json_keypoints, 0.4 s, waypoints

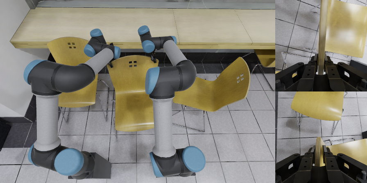R 751 -186 97, -8 -37 -92, -100 6 6, 13. L 719 169 78, -12 -23 -97, -95 -25 18, 11. Camera -81 -11 988, 51 -3 -86, -2 -100 2
{"right": {"points": [760.3, -141.0, 207.9, 767.8, -186.7, 95.9, 734.7, -184.8, 97.8]}, "left": {"points": [733.2, 196.7, 193.5, 704.1, 165.6, 80.3, 733.7, 173.4, 74.8]}}

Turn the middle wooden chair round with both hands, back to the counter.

{"right": {"points": [779.4, -159.8, 201.2, 781.4, -202.8, 88.7, 758.8, -201.4, 90.0]}, "left": {"points": [753.1, 175.1, 185.2, 727.4, 147.7, 70.8, 747.6, 153.0, 67.0]}}
